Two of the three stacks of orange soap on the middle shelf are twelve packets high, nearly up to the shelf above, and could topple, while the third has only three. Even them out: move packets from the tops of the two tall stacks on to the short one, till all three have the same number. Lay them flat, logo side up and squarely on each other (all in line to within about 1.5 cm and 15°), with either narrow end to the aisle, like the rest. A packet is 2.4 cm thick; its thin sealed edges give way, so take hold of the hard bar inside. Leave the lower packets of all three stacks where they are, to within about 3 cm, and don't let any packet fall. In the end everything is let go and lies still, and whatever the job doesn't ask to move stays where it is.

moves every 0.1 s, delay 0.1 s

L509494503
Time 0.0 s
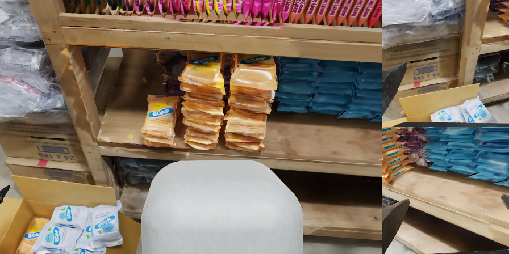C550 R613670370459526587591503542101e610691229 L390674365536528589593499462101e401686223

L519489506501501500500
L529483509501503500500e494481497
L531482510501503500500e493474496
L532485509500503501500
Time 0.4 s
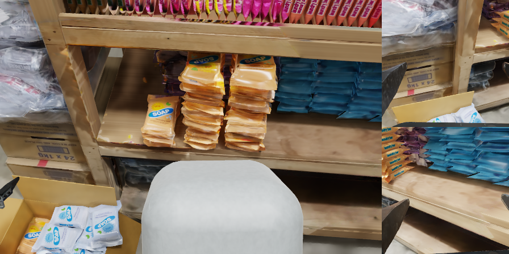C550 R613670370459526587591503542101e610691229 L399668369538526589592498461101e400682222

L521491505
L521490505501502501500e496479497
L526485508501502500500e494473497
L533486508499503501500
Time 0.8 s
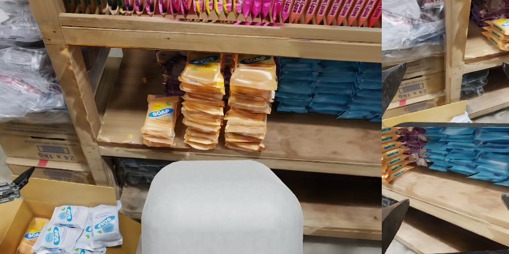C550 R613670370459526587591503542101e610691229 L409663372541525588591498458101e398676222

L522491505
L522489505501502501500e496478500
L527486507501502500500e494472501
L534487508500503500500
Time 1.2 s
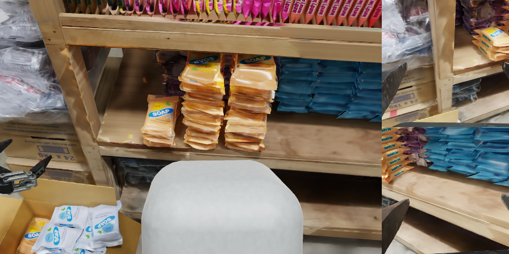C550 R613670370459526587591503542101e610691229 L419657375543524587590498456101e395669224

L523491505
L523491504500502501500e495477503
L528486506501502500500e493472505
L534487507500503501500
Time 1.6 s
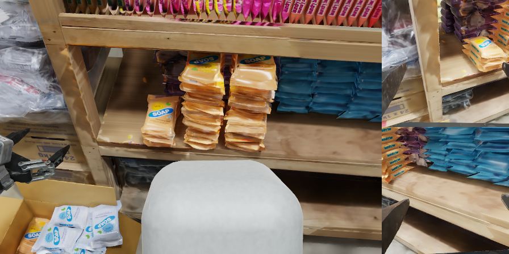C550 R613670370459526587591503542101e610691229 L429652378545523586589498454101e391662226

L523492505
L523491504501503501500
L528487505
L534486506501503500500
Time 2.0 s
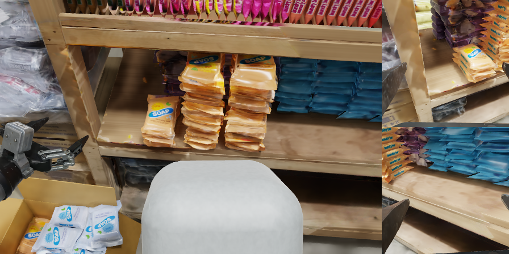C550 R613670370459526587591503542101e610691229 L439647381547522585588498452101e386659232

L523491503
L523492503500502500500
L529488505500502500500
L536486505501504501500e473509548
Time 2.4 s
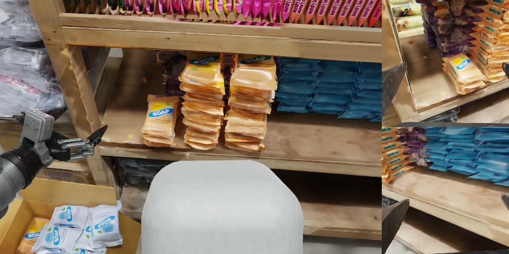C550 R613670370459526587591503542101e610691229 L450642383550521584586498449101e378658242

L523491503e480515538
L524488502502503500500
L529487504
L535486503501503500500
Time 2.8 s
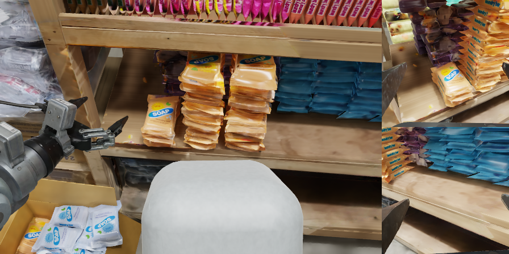C550 R613670370459526587591503542101e610691229 L460637386552520583585498447101e370661259

L523491501501503500500e489507543
L523491502501503500489e491507547
L530487503501503499489
L535486503501503500491
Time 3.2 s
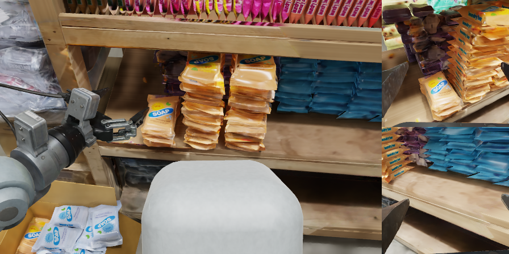C550 R613670370459526587591503542101e610691229 L472634387555520581583498444093e365661279

L522489502
L523488501502502499500
L527486503502502499500
L530488501501503500500e506481537
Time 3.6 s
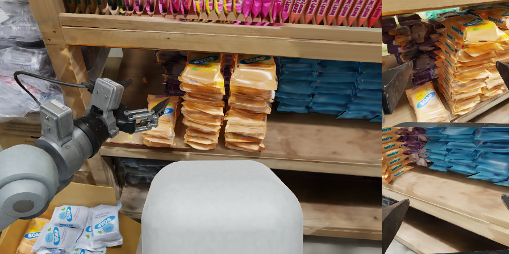C550 R613670370459526587591503542101e610691229 L482629389557518580581499442091e365657298

L523489501501502499500e505479523
L517492502
L515494501500502500500
L512495501
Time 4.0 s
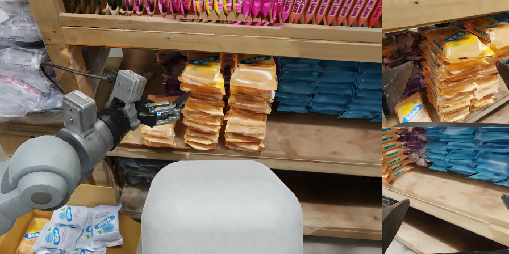C550 R613670370459526587591503542101e610691229 L491626389560517578580499440091e367651309

L509496501e502488504
L508497500e502488501
L506497500
L505498501501501500500
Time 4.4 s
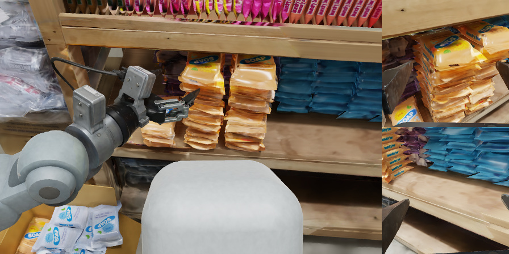C550 R613670370459526587591503542101e610691229 L494625389560517578579499439091e369647312

L505498501
L505499501
L506499501
L503499501
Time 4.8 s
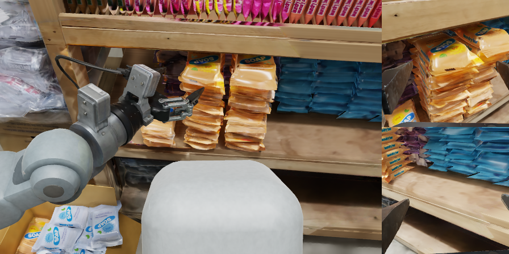C550 R613670370459526587591503542101e610691229 L496624390561516578579499439091e369646314

hold
Le499497496
Le499497496
hold
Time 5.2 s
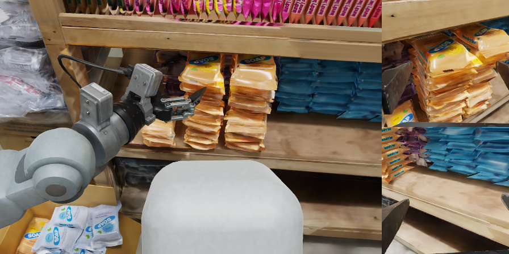C550 R613670370459526587591503542101e610691229 L496624390561517578579499438091e370645315

hold
hold
L505502506499495500509
L509505512497490501509
L516510516495486504507
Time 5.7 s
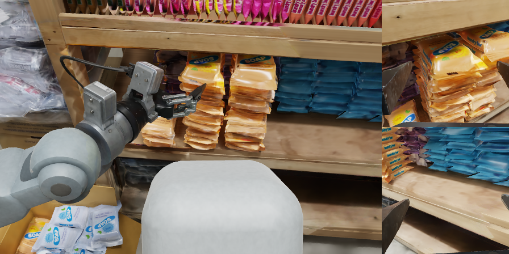C550 R613670370459526587591503542101e610691229 L497625393554518582583498445097e375639321

L517510521495483504500
L517510522494483503500
L512509522494484503500e545450523
L506505515497490502500e528461503
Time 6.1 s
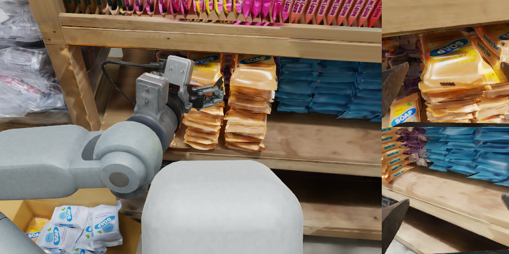C550 R613670370459526587591503542101e610691229 L503629402532528590594497467099e390622337

L501503514498491502500
L500505514497490501500
L502504512497492501500e521473497
L501503509498494501500e515474489
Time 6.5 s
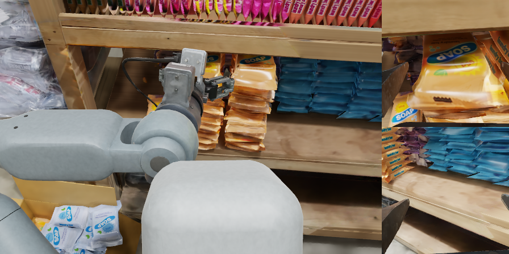C550 R613670370459526587591503542101e610691229 L504631407521532592598498479099e399611340

L499500509499494501500
L500501506499497501500
L499500503500499500460e503488489
L499500501500499500460e501486485
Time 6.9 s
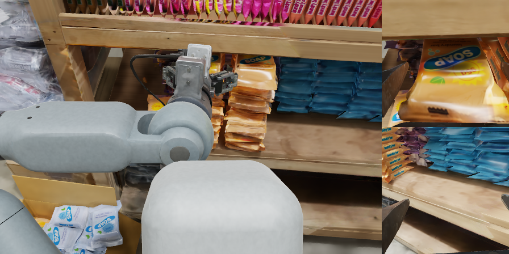C550 R613670370459526587591503542101e610691229 L505632409517533593598497483090e403605338

L497498500501499501460
L499499500501500501480
L500500500500500500483
L500500500500500500484
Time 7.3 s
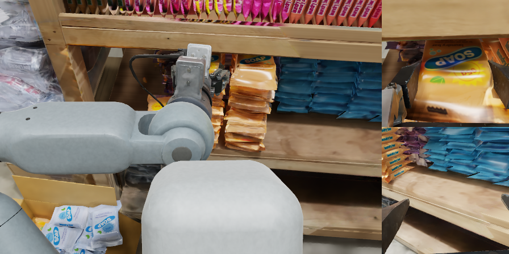C550 R613670370459526587591503542101e610691229 L504631409516533593599498484067e404603335

L500500500500500500484
hold
L500494500
L500488500
L500489500
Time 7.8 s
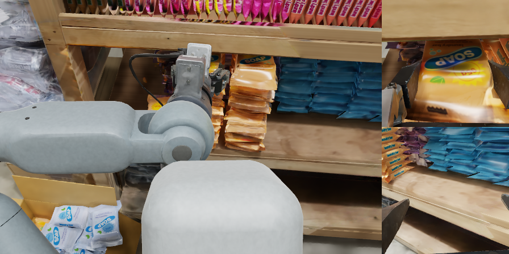C550 R613670370459526587591503542101e610691229 L504631409516534593599498484067e404602334

L500493500e500495494
L500498500e500496495
L499498500
hold
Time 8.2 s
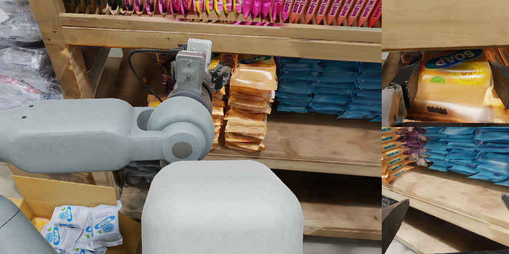C550 R613670370459526587591503542101e610691229 L504629409516533593599498484067e403601332

hold
L488497497
L477496493500498500490
L469496494
L467497496501499501490e472510476
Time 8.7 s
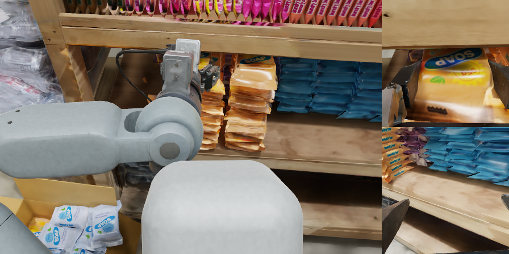C550 R613670370459526587591503542101e610691229 L496628407514533593599498485067e397604328

L470498498e476509476
L474508504
L474518510
L481532510
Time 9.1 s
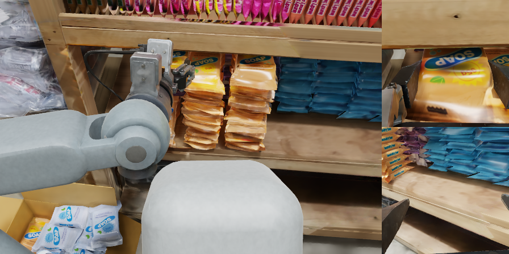C550 R613670370459526587591503542101e610691229 L484629409513532594599498486067e388610322

L490538508
L494541507e493510500
L496527504e496504497
L496527503
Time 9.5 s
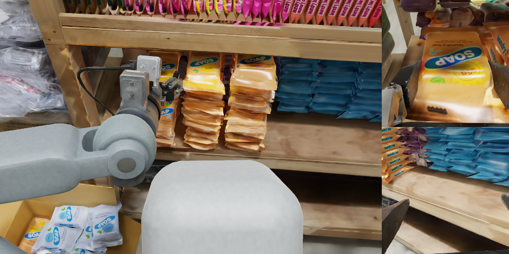C550 R613670370459526587591503542101e610691229 L480642412513533593599499486067e384616322

L496529505
L495542505
L497531503
L498531502
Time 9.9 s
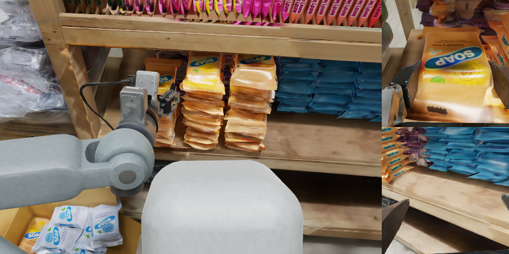C550 R613670370459526587591503542101e610691229 L478653414513532594599499486067e383619324

L498534503
L497542502e500506505
L498531501e500502502
L499525500
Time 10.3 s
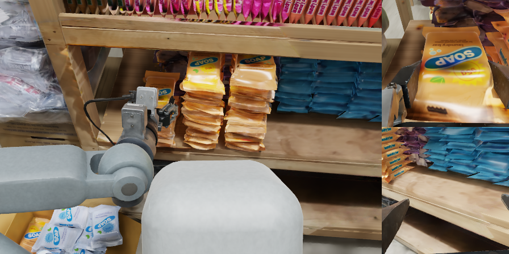C550 R613670370459526587591503542101e610691229 L477665415513532594599499487067e383621326

L500522500
L500523499
L500519499
L500516499
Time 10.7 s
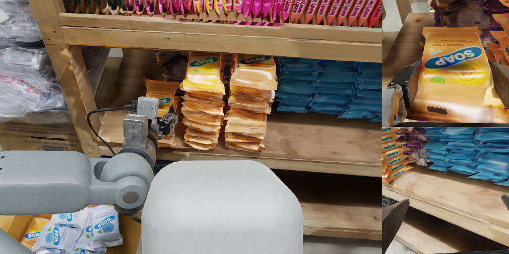C550 R613670370459526587591503542101e610691229 L477672416513532594599498486067e383623329

L500511499
L500509499
L500508499e502496499
L500509499e502495499
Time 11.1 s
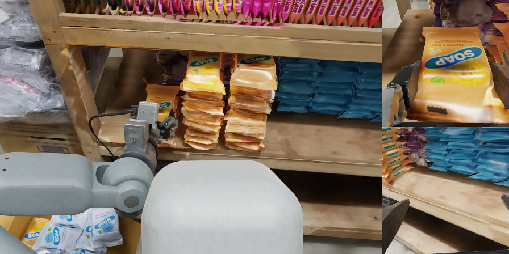C550 R613670370459526587591503542101e610691229 L477676416513533594599498487067e384623330

L501506499
L501506500
L501507499
L500506499
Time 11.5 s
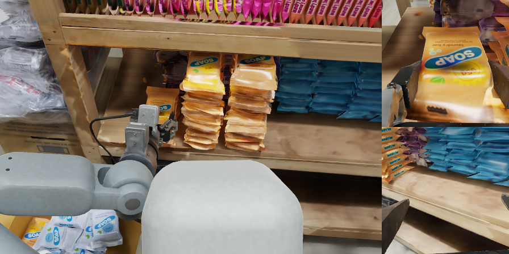C550 R613670370459526587591503542101e610691229 L477677416513532594599499486067e384622331

L500503499499501500522
L500502499499501500522
L500502499500500500518e502495499
L501502499500500500505e503494500
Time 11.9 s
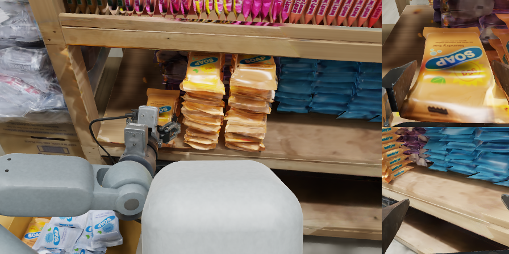C550 R613670370459526587591503542101e610691229 L477678416514532594599498486087e384623330

L501502499
hold
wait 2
L500490496498500500500
L500479492497501501500
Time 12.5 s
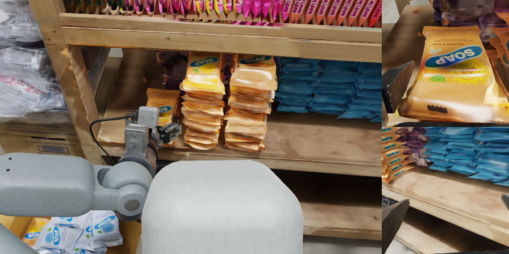C550 R613670370459526587591503542101e610691229 L477679415513536592599498486087e384621328

L503458484499503500500
L504450477498504500500
L508444472500506500500
L509443471502506499500
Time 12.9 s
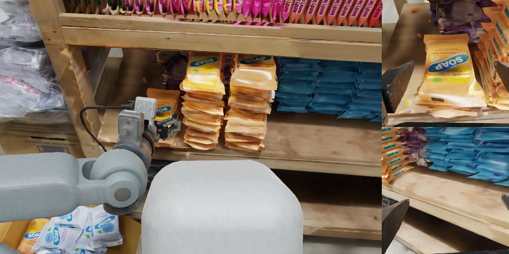C550 R613670370459526587591503542101e610691229 L478662405518541589598499481087e380619318

L516445475504506499500
L524446480507506498500
L529447488507505498494
L531448494506504499494
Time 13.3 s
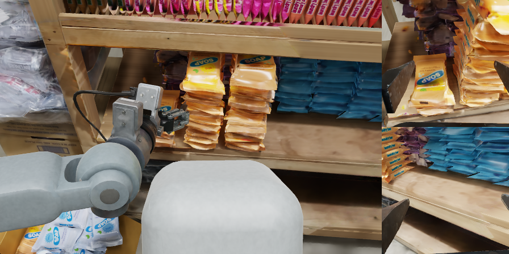C550 R613670370459526587591503542101e610691229 L487643397526535590596498472086e382613312

L532457505504500499500e528471518
L533467513502498499500e535471526
L526485513500498499500
L514494510500497499500
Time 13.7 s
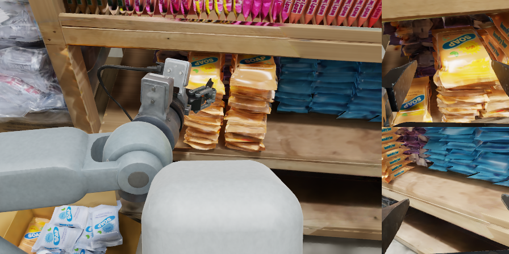C550 R613670370459526587591503542101e610691229 L499630399526532591596499473082e390604317

L508500507
L507501506499498500500
L505501506e509499513
L504501505e507501514
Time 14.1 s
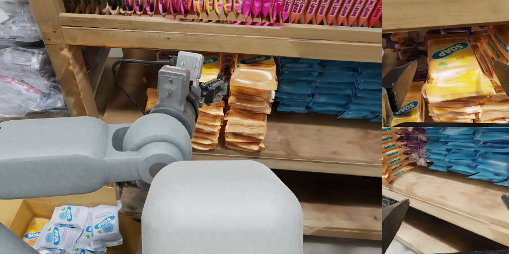C550 R613670370459526587591503542101e610691229 L502630402523532592597499476082e397599322

L505500504499499500500
L505500503
L505499503500498500500
L503500503
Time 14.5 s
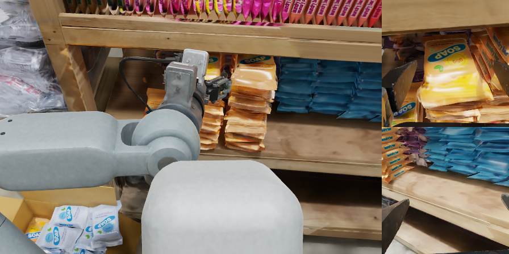C550 R613670370459526587591503542101e610691229 L504630403522533592597499477082e399599325

L501500502e502502506
Le499504505
hold
hold
